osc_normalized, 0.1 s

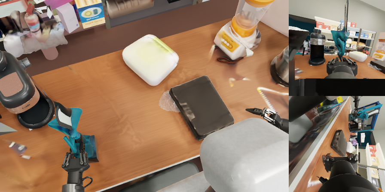R 233 -362 90, 71 54 -45, 36 27 89, 89. L 387 282 147, 93 -35 -10, -34 -93 14, 23. Camera 14 179 1172, 39 -16 -91, -39 -92 0

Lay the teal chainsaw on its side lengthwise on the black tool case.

[0.000, 0.000, 0.000, 0.000, 0.000, 0.000, -0.99, -0.006, -0.034, 0.009, -0.014, 0.038, -0.042, 1.00]
